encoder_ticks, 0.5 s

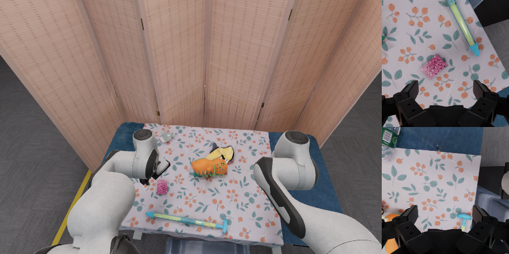R joints 0 -40 0 -153 0 113 46, 331 -254 301, -2 0 -100, -100 3 2, 85. L joints -7 -20 8 -150 5 129 81, 402 262 225, -1 2 -100, -78 62 2, 85. Camera -67 51 1134, 66 4 -75, 3 -100 -2
2043,1595,2046,306,2047,3329,2570,85,1971,1817,2138,342,2108,3519,2967,85

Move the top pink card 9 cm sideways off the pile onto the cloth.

2043,1595,2046,306,2047,3329,2570,85,1932,2008,2185,391,2115,3658,3301,85
